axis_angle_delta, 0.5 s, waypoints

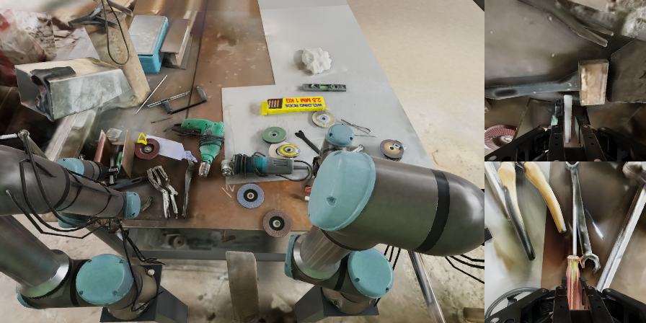R 344 -297 24, 0 0 -100, -99 -13 0, 20. L 415 490 47, 51 10 -86, -19 98 0, 22. Camera -160 -17 969, 55 0 -83, -2 -100 -1

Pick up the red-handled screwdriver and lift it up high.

right position: 0.1 0.0 7.5; rotation: -0.27 -0.96 -0.04 0.2; gripper: 0.0
left position: -3.8 -0.2 8.6; rotation: 0.74 0.57 0.37 0.1; gripper: 3.0
